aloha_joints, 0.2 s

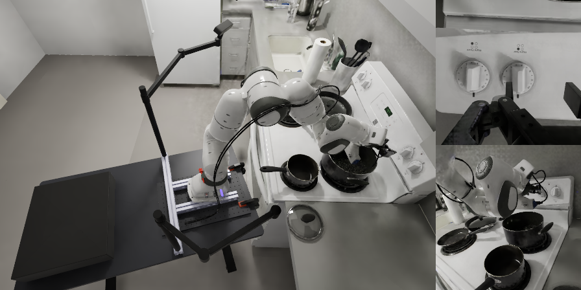R joints -15 14 1 -126 0 203 -2, 723 -177 228, 87 -21 -45, 23 97 -3, 61. Camera -135 -554 1004, 15 58 -80, 97 -25 0
[-0.256, 0.247, 0.014, -2.196, -0.006, 3.546, -0.035, 0.70]

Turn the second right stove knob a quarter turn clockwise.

[-0.268, 0.362, 0.013, -2.086, 0.011, 3.612, -0.011, 0.70]
